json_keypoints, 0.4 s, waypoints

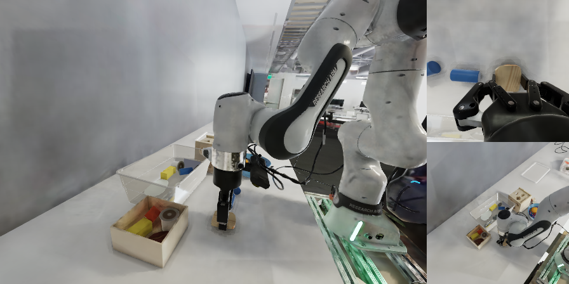R 411 219 20, -3 0 -100, -8 100 0, 59. Camera 358 622 366, 24 -93 -28, -96 -27 8
{"arm": {"points": [415.2, 218.9, 139.5, 414.5, 179.7, 19.4, 408.1, 258.7, 19.8]}}

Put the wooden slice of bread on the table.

{"arm": {"points": [410.6, 219.5, 129.7, 411.5, 200.4, 9.7, 408.7, 238.9, 9.8]}}
